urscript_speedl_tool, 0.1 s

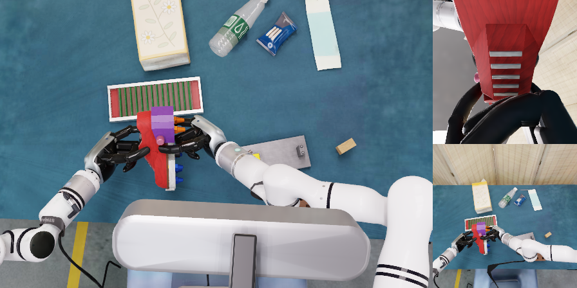R -117 914 183, -97 -22 6, -10 67 73, 57, tips -27 94 124, -41 139 140, -43 79 92, -54 79 74, -68 84 61. L -154 914 180, 79 -40 47, -11 66 74, 54, tips 34 85 126, 53 135 138, 49 78 87, 63 78 74, 72 83 55. Camera 1117, 0 98 19, 100 0 0

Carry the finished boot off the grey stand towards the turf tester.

speedl(in_tool([0.000, 0.000, 0.000, 0.00, 0.00, 0.00]), a=5) # right
rq_move(165) # right
set_thumb([0.000, 0.000, 0.000]) # right
set_index([0.000, 0.000, 0.000]) # right
set_middle([0.000, 0.000, 0.000]) # right
set_ring([0.000, 0.000, 0.000]) # right
set_little([0.000, 0.000, 0.000]) # right
speedl(in_tool([0.000, 0.000, 0.000, 0.00, 0.00, 0.00]), a=5) # left
rq_move(174) # left
set_thumb([0.000, 0.000, 0.000]) # left
set_index([0.000, 0.000, 0.000]) # left
set_middle([0.000, 0.000, 0.000]) # left
set_ring([0.000, 0.000, 0.000]) # left
set_little([0.000, 0.000, 0.000]) # left
